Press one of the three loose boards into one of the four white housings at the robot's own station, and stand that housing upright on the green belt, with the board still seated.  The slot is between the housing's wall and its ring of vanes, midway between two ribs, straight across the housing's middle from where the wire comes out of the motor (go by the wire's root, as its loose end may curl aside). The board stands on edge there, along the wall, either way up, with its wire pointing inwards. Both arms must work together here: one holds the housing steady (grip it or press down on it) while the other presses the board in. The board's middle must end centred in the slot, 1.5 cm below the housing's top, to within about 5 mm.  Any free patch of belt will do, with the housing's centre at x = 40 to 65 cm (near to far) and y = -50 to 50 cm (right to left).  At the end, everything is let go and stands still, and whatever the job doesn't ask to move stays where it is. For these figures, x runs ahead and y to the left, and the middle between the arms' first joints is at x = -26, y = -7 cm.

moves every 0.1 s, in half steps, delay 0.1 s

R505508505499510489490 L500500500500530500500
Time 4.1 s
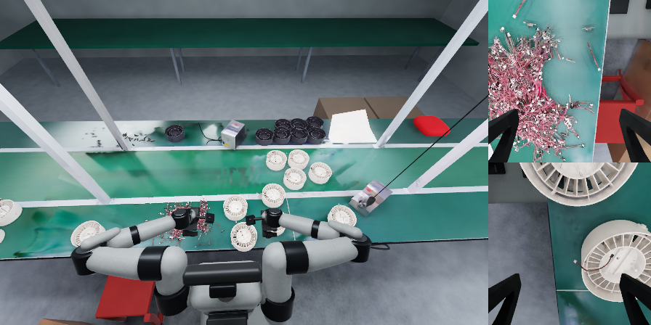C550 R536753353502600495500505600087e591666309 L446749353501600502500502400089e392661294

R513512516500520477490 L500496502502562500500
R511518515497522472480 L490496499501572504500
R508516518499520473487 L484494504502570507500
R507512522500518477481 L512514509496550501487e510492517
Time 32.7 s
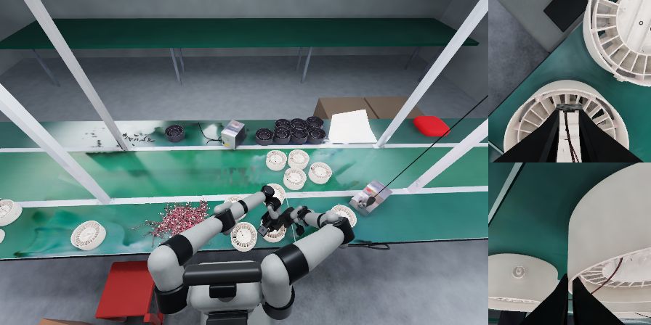C550 R558776378467587537429502430004e582662317 L538769355482596481424499565017e485687335

L503530497
L505520495
L505514489
L504514493
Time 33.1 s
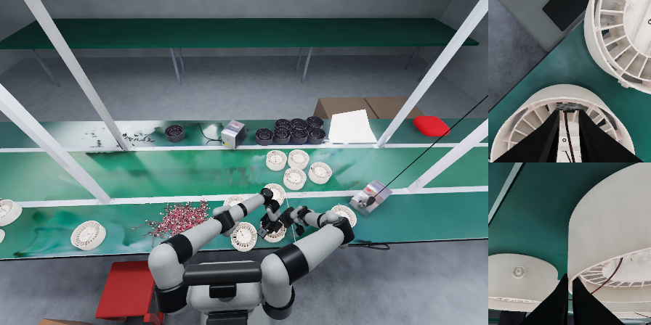C550 R558776378467587537429502430004e582662317 L537774354482596480424499564017e484690334

L501512494
L500510492
L500506492
L497508497e491496502
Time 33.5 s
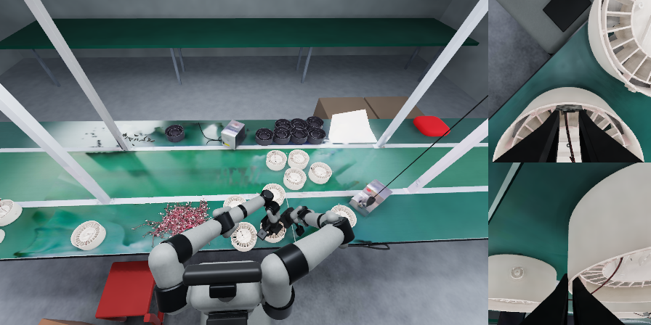C550 R558776378466587536429502430004e582662317 L538775353482597481425499566017e484692334

L496510499
L499512498
L499510498
L499512496
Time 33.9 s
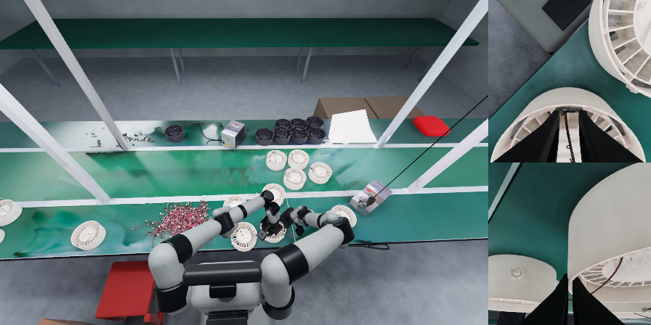C550 R558776378466587536429502430004e582662317 L537776353482597481424499565017e484692334

L499514496
L501510496
L501506494
L501506494
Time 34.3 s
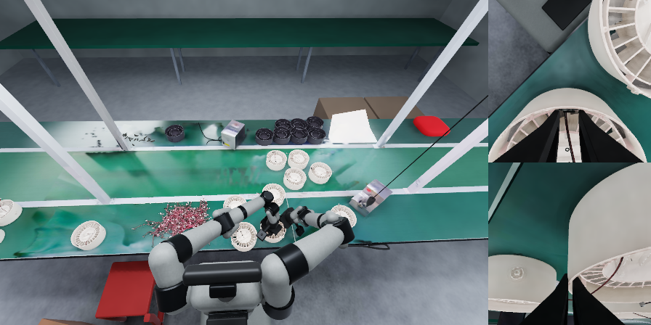C550 R558776378466587536429502430004e582662317 L537777354483597481425499566017e484693334

L501504496
L501504496
L501504494
L501504496
L501504496
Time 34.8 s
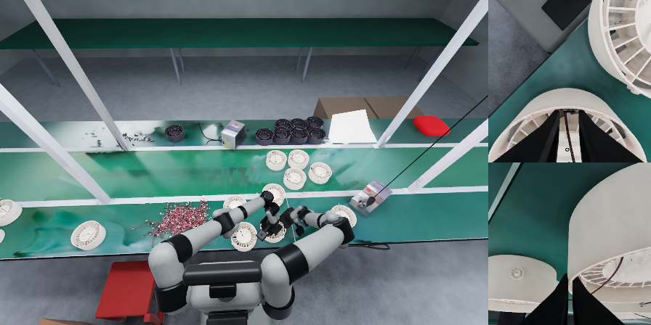C550 R558776378467587536429502430004e582662317 L537777354482597482424499566017e484693334

L499504496
L500504494
L501504496
L501504496
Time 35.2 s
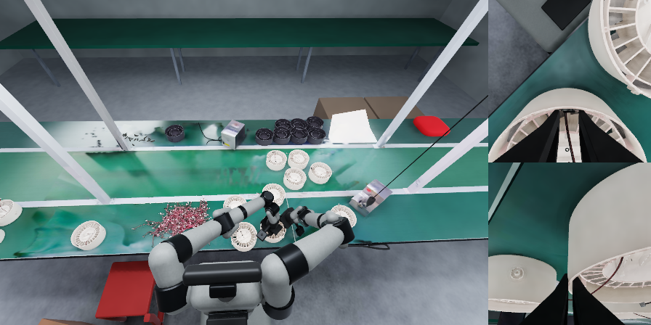C550 R558776378467587536429502430004e582662317 L537777354482597482424498565017e484693334

L500504494
L499504496
L501504496
L499504496
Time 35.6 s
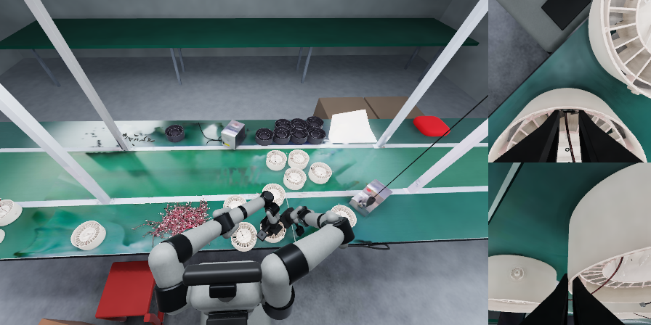C550 R558776378467587536429502430004e582662317 L537777354482597481424499565017e484693334

L499504496
L501504496
L501498496498496500490
L503494497
L500492498
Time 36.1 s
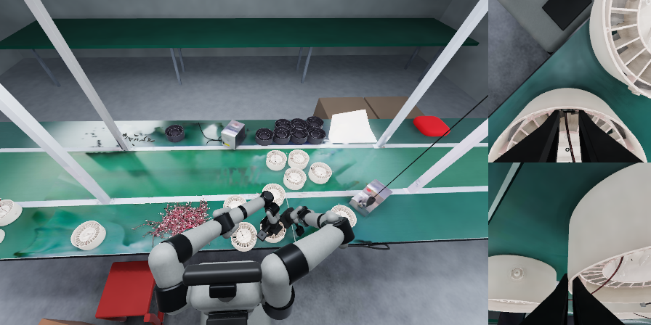C550 R558776378466587536429502430004e582662317 L538777353483597480423499564017e484693334

L496494499
L497500497
L495506503
R503498503 L496510501
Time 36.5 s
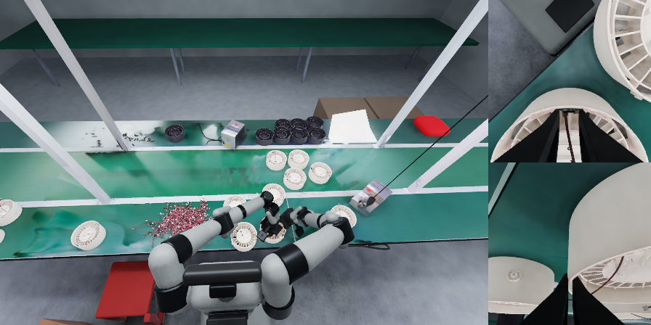C550 R558776377466587536429501430004e582662317 L537777352483596480423499564017e483692334

R503498503 L498512500
L498508500
L498506500
L498506500
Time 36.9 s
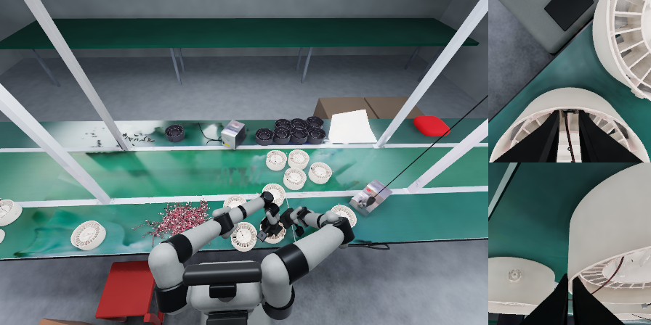C550 R558777377466587536429501430004e582662317 L537778353483597480424500565017e483693334

L498506500
L498506500
L498506500
L498506500
L496506499
L496506499
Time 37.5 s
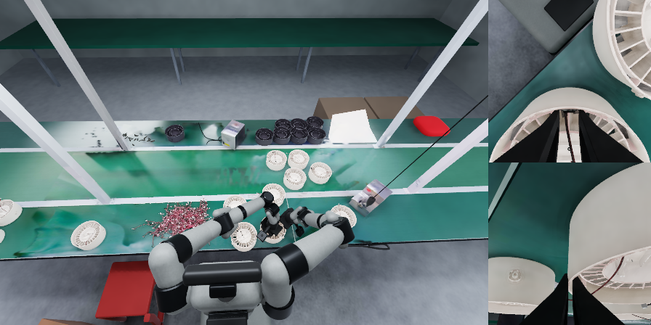C550 R558777377466587536429501430004e582662317 L538778353483597481424500565017e484693334

L498506500
L496506499
L498506500
L496506501
L496506499
L497506497
L496506499
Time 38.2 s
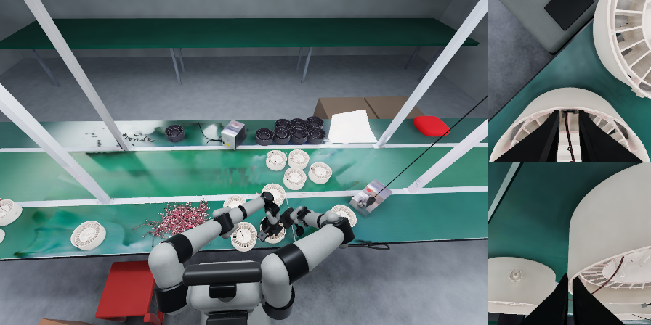C550 R558776377467587536429501430004e582662317 L538778353483597481424499565017e484693334

L496506499
L496506499
L498504500
L498502500
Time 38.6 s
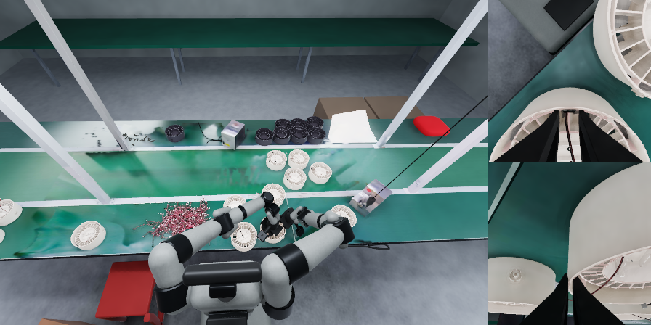C550 R558776377467587536429501430004e582662317 L538778353483597481424500565017e484693334

L498504500500498500506
hold
L498504501
L498504501
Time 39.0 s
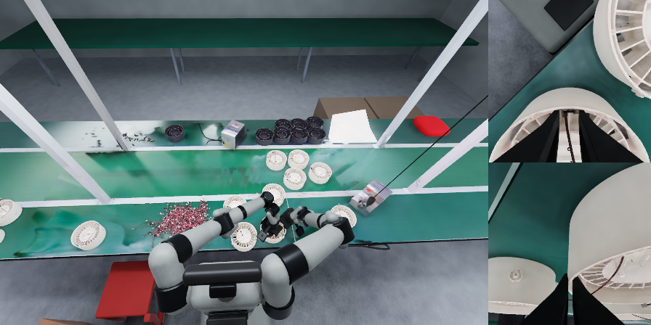C550 R558776377467587536429501430004e582662317 L538778353483597481424499565017e484693334

L498504501
L498502500500498500514
L498502500500498500507
L496502501
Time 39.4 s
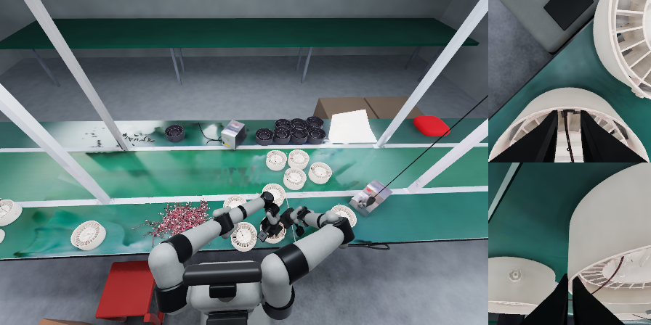C550 R558776377466587535429501430004e582662317 L538778353483597481423499564024e483693334

hold
L498502501
hold
L500496502500500500504
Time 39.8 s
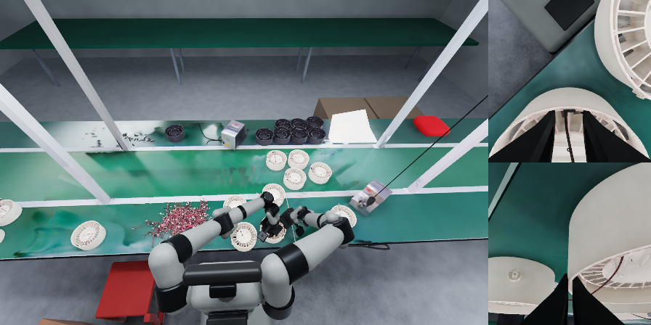C550 R558776377466587535429501430004e582662317 L538778353483597481423499564024e483693334

L500494502
L501480504
L503470505
R505500503 L508454510
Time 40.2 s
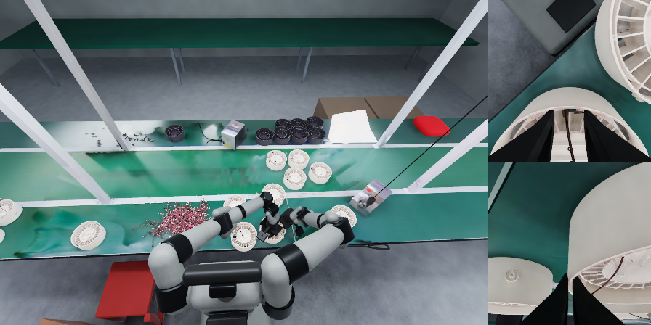C550 R557777377466587535429501430004e582662317 L537775352484596478422501563026e483690334

R505500503 L511446515
L514438518
R495500495 L514434520
R495500495 L509458515
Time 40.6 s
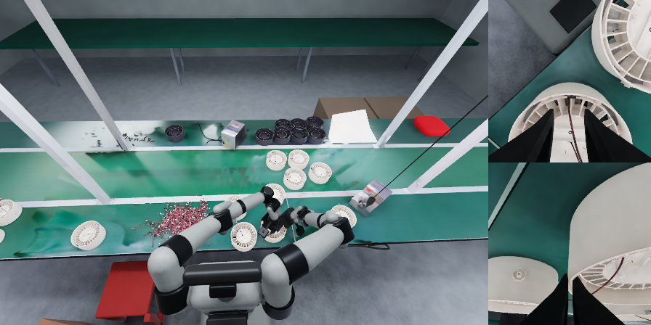C550 R559776378468587537428503430004e582662317 L539764355484596478422501562027e484684335

R495500495 L504482507
R497500497 L501496502
hold
L502496500
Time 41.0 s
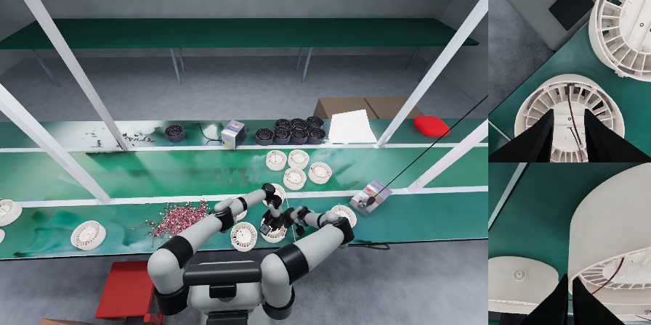C550 R559776378467587537428503430004e582662317 L539763355484597479422500563027e484682335

hold
hold
hold
hold
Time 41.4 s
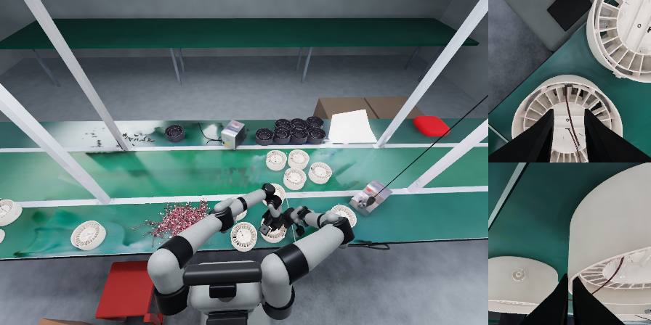C550 R559776378467587536429502430004e582662317 L539763354483596480423500564027e481681336

hold
R500498498 L474490497
R500494500 L443482498
R500492500 L426480508
R502484500 L417482516501494502500
R504480499 L422482505
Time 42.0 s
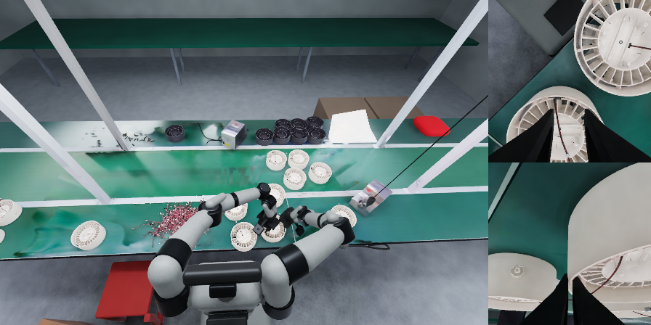C550 R558775378466587537429502430004e582661316 L528760354483596480423500564027e471677338

R506478500 L431480503
R504474499 L431480503
R503468497 L425480502
R505468497 L430480501
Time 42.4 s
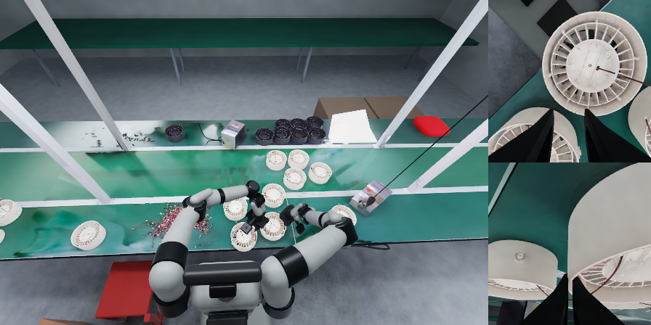C550 R557769379466587537429503429004e582657314 L515756353483596480424500565027e457672340

R508466502 L430480501
R505466505500506500497 L430478499
R502468507500506500497 L432480499
R499470518500512498497 L430480499
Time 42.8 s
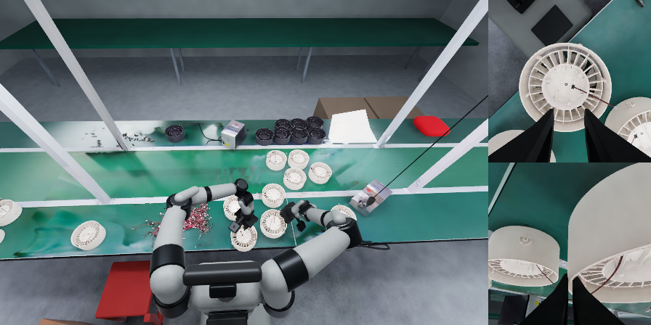C550 R557762380467586538428502431004e582653312 L502752353483597480423500563027e444667338

R498470531499520498497 L427478496
R493470535500520500497 L429480496
R487472552502526500497 L457488499
R482482562502532499497 L486496499
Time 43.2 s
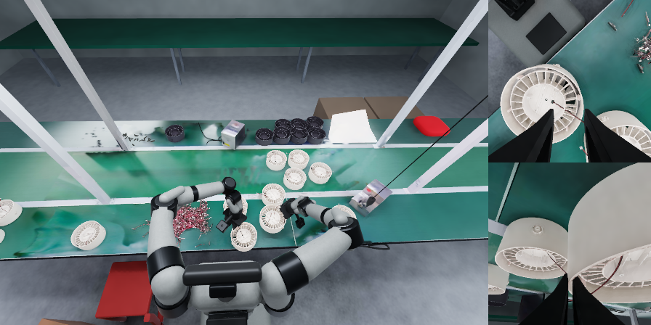C550 R557756388474587542416502445004e581651313 L489748353483596480422499562027e435663336

R475492566502532499497
R477500564500534500497e490522532 L503498497
R484504564499536498497e487524534 L503498497
R483510558498536500497 L503498497
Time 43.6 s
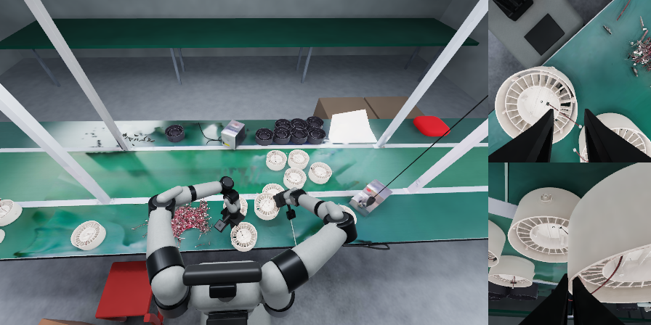C550 R552754400484586548407502464004e579653318 L489748353483596479422500562027e434663335

R479510557498534500497
R475506560500534500497
R473506559500534498497
R470504561499534498497
